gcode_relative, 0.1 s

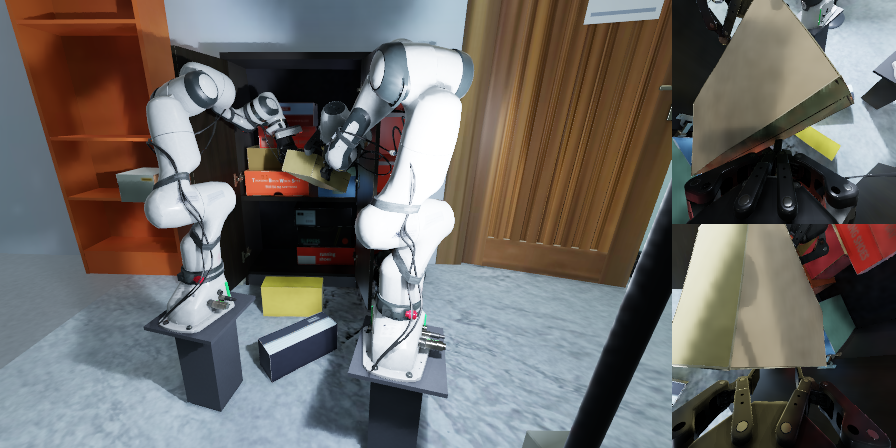R 502 35 692, 66 23 -71, 75 -29 60, 57. L 560 210 687, -14 -46 -88, -74 64 -22, 0. Camera -730 -333 921, 91 26 -33, 27 -96 1

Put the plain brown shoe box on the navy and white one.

T1 G91 G1 X-4.5 Y-1.2 Z-12.2 A-1.0 B-0.1 C-1.0 S56.1
T2 G91 G1 X-3.0 Y-1.7 Z-12.6 A-0.1 B0.0 C-0.2 S0.1
